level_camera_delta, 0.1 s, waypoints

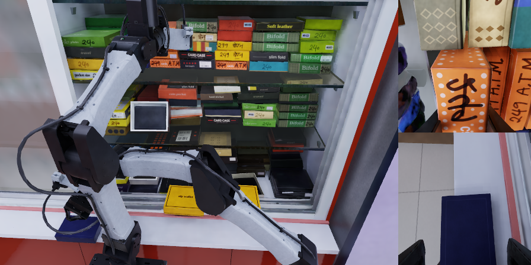R -355 549 530, -64 77 7, 7 -3 100, 69. L -116 105 797, 3 -3 100, -1 100 3, 28. Camera 664, 0 49 87, 100 0 0

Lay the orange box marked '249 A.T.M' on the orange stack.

R494515509500502501501 L506498502501501499472
